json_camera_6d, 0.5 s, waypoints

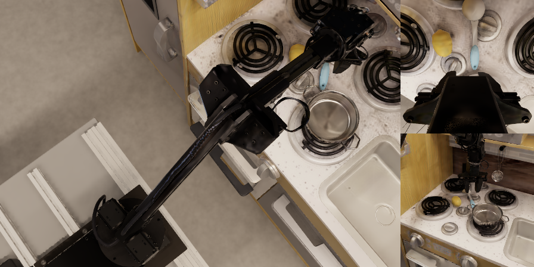R 226 -125 884, -2 21 98, 98 20 -2, 30. Camera 923, 0 -23 -97
{"arm": {"position": [0.226, -0.125, 0.884], "rotation": [0.202, -0.956, 0.212, 0.979, 0.202, -0.022], "gripper": 0.030}}

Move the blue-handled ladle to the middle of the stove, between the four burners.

{"done": true}
